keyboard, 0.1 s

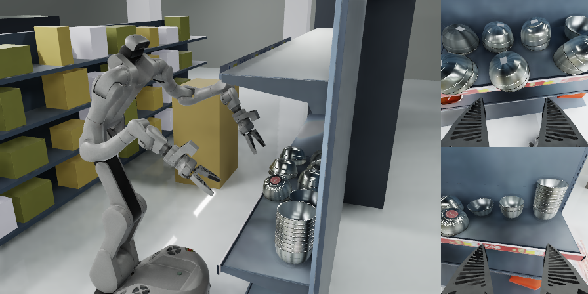R -24 720 1497, 79 59 -17, -20 0 -98, 119. L 215 769 2079, 50 83 -26, -46 0 -89, 119. Base. Camera 898, 0 34 94, 100 0 0

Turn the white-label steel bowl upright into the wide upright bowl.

B 5 0 0.0
